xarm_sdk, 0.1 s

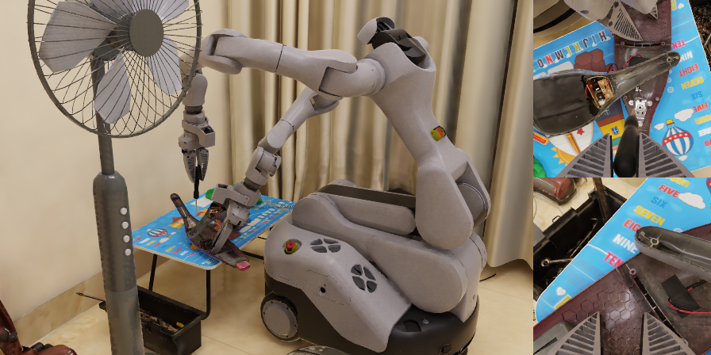R 435 266 22, 37 31 -88, 64 -76 0, 39. L 566 204 217, 9 -9 -99, 26 96 -7, 25. Camera -689 1515 875, 56 -76 -34, -81 -59 0
right.set_servo_cartesian([434.7, 266.2, 22.3, 179.9, -28.6, 40.2])
right.set_gripper_position(274)
left.set_servo_cartesian([566.2, 203.8, 217.1, -176.2, 6.2, 165.0])
left.set_gripper_position(175)

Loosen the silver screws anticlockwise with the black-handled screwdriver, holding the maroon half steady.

right.set_servo_cartesian([432.1, 265.6, 20.5, 179.9, -28.2, 40.2])
right.set_gripper_position(281)
left.set_servo_cartesian([566.0, 200.8, 212.0, -176.0, 6.3, 165.0])
left.set_gripper_position(0)
